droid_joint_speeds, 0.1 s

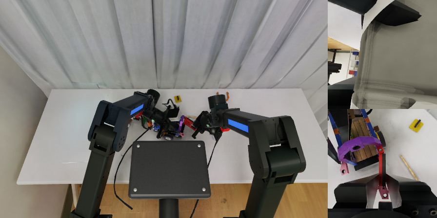R joints 8 118 64 -13 -22 141, 413 -120 91, 31 40 -86, 79 -61 0, 12. L joints -21 145 101 -46 59 83, 381 -46 90, -28 -81 -52, 96 -28 -8, 18. Camera 21 13 852, 52 1 -85, 2 -100 0

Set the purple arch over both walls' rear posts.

[0.00, 0.00, 0.00, 0.00, 0.00, 0.00, 1.00, 0.01, 0.00, -0.01, 0.02, -0.01, 0.01, 0.79]
